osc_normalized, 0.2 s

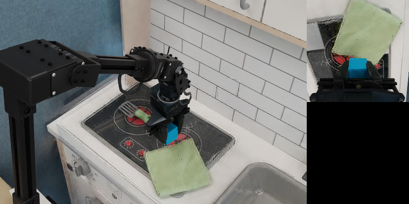R 314 38 52, 0 0 -100, -100 7 0, 31. Camera -67 -316 633, 50 52 -69, 72 -70 0

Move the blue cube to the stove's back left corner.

[0.000, 0.000, 0.000, 0.000, 0.000, 0.000, 1.00]
